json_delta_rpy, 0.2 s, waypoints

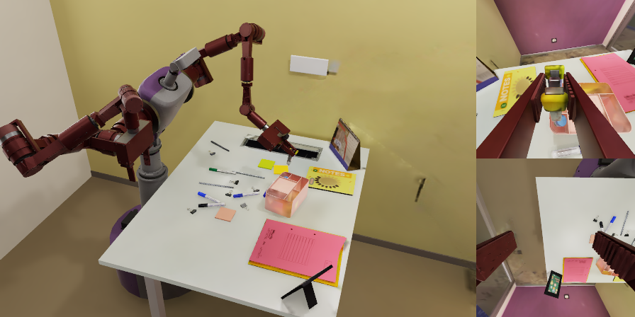R 182 -473 417, 0 1 -100, -1 100 1, 92. L 602 107 227, 85 -17 -49, -20 -98 0, 20. Camera 918 -1470 1279, -29 77 -56, 94 35 0

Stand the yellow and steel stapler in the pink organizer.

{"right": {"position": {"x": 0.0, "y": 0.0, "z": 0.2}, "rotation": {"roll": 0.0, "pitch": -0.1, "yaw": 0.0}}, "left": {"position": {"x": 8.1, "y": -4.0, "z": -11.9}, "rotation": {"roll": -1.2, "pitch": -5.5, "yaw": -0.6}, "grip": 0.14}}
